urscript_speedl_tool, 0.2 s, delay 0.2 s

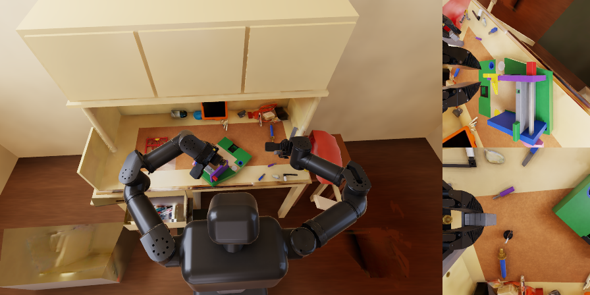R 326 1152 732, -2 92 39, 1 -39 92, 22. L -12 1069 633, 33 87 36, -73 -1 69, 21. Camera 1249, -1 83 55, 100 1 0

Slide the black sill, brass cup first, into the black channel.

speedl(in_tool([0.059, -0.024, 0.002, -0.49, 0.26, 0.85]), a=5) # right
rq_move(255) # right
speedl(in_tool([0.000, 0.000, 0.000, 0.00, 0.00, 0.00]), a=5) # left
rq_move(195) # left
